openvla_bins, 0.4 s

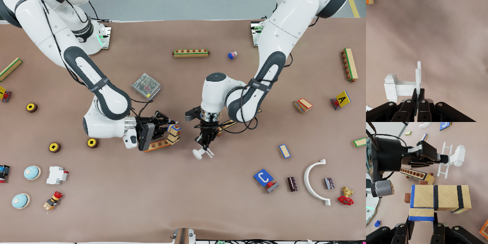R -52 16 963, 83 0 56, -30 85 44, 31. L 103 115 989, -4 78 63, 76 -38 52, 5. Camera 1038, -2 -35 -94

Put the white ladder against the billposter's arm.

130 128 127 128 128 128 1 117 110 127 107 108 118 0
